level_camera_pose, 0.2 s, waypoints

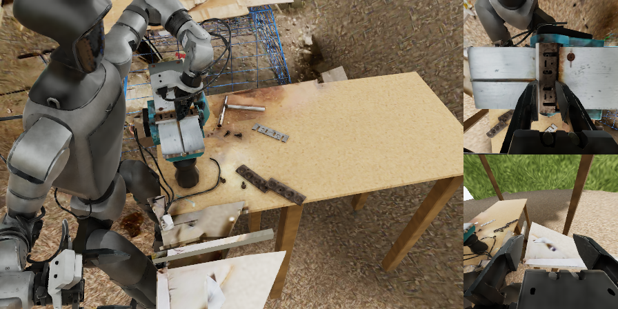R -185 622 243, 95 25 19, 18 5 -98, 80. L -143 690 707, -38 92 -9, -23 0 97, 26. Camera 849, -1 77 64, 100 1 0
R454656311595525519518505402080 L464673427462592491477500597026

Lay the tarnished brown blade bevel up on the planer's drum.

L465674427464593492477499597015
